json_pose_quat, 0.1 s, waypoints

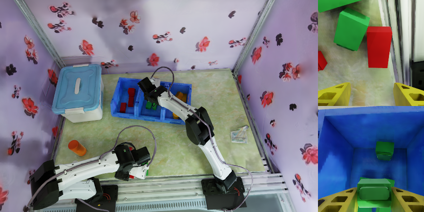R 503 12 106, 63 2 -78, -12 -99 -12, 31. L 91 163 83, 9 18 -98, -96 26 -4, 45. Camera -105 -3 953, 53 -2 -85, -6 -100 -2
{"right": {"position": [0.503, 0.012, 0.106], "rotation": [0.037, -0.940, 0.076, -0.331], "gripper": 0.031}, "left": {"position": [0.091, 0.163, 0.083], "rotation": [0.091, -0.607, 0.788, 0.045], "gripper": 0.045}}

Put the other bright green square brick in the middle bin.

{"right": {"position": [0.507, 0.019, 0.114], "rotation": [0.057, -0.935, 0.076, -0.340], "gripper": 0.000}, "left": {"position": [0.082, 0.170, 0.075], "rotation": [0.084, -0.612, 0.784, 0.059]}}
